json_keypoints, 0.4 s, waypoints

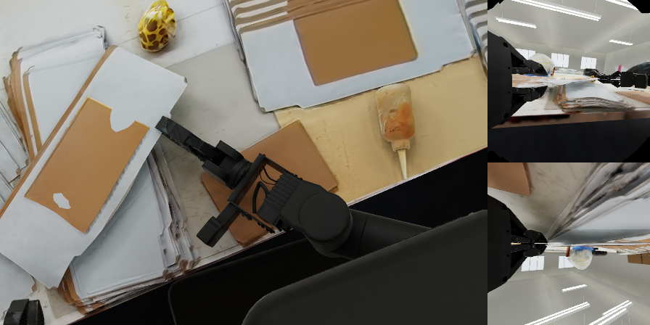R 399 137 59, 75 64 -16, 12 10 99, 2. L 159 421 63, 97 -17 -15, -17 -8 -98, 28. Camera 158 56 857, 17 -5 -98, -26 -97 0
{"right": {"points": [308.3, 60.1, 78.1, 397.5, 135.6, 48.5, 400.1, 137.7, 70.3]}, "left": {"points": [42.7, 442.1, 81.6, 155.4, 419.5, 39.6, 163.5, 423.2, 86.8]}}

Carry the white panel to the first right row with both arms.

{"right": {"points": [289.2, 71.7, 75.4, 384.8, 138.7, 45.8, 387.5, 140.5, 65.5]}, "left": {"points": [42.8, 442.2, 81.9, 155.5, 419.6, 39.9, 163.5, 423.3, 87.0]}}
